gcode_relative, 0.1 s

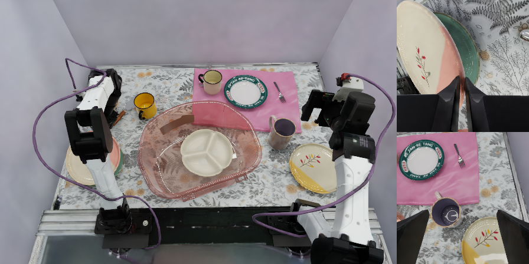R 298 -351 285, 91 -6 -41, -10 -99 -8, 91. L 325 409 106, -22 56 -80, 83 -32 -45, 5. Camera -186 20 958, 51 2 -86, 0 -100 -2

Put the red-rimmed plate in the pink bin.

T2 G91 G1 X0.1 Y0.2 Z0.4 A0.0 B0.2 C-0.1 S0.0
